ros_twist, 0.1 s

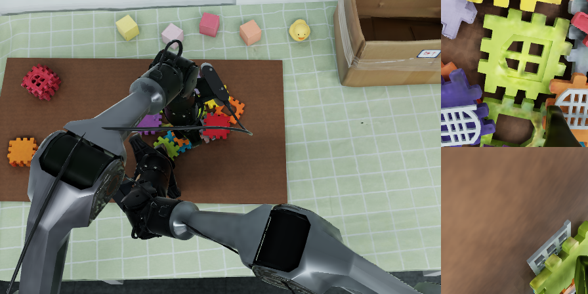R 334 138 32, 72 -1 -69, 61 49 63, 0. L 383 91 34, -2 1 -100, -90 -43 1, 30. Camera -3 24 971, 34 -1 -94, -2 -100 0

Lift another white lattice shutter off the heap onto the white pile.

right_twist: {linear: {x: 0.002, y: 0.000, z: 0.006}, angular: {x: 0.00, y: 0.00, z: 0.00}}
right_gripper: {position: 0.000}
left_twist: {linear: {x: 0.000, y: -0.003, z: 0.118}, angular: {x: 0.01, y: 0.02, z: 0.00}}
left_gripper: {position: 0.020}
